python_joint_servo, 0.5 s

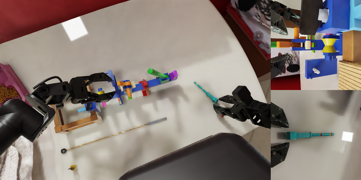R joints 27 -80 42 -103 -57 -5 -11, 200 -391 17, 45 19 -87, 41 -91 1, 36. L joints -59 55 -93 -93 -137 7 38, 387 42 198, -2 -86 -51, 100 -2 0, 47. Camera 168 29 942, 23 -8 -97, -33 -94 0
right.servo_j([0.465, -1.390, 0.741, -1.805, -1.000, -0.089, -0.194])
right.gripper.move(0.036)
left.servo_j([-1.024, 0.958, -1.617, -1.622, -2.389, 0.122, 0.670])
left.gripper.move(0.047)

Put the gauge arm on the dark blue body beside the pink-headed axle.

right.servo_j([0.437, -1.353, 0.734, -1.777, -0.986, -0.067, -0.172])
right.gripper.move(0.000)
left.gripper.move(0.048)
